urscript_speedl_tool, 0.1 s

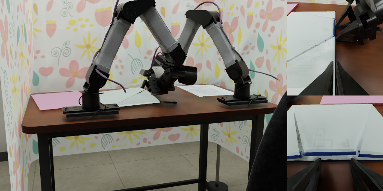R 1 286 1425, -74 56 -38, -45 2 89, 56. L 45 259 1316, -39 58 72, 89 2 46, 4. Camera 299, 0 20 98, 100 0 0

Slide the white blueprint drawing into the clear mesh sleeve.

speedl(in_tool([0.009, -0.004, 0.022, 0.00, 0.00, 0.00]), a=5) # right
rq_move(98) # right
speedl(in_tool([0.000, 0.000, 0.000, 0.00, 0.00, 0.00]), a=5) # left
rq_move(255) # left
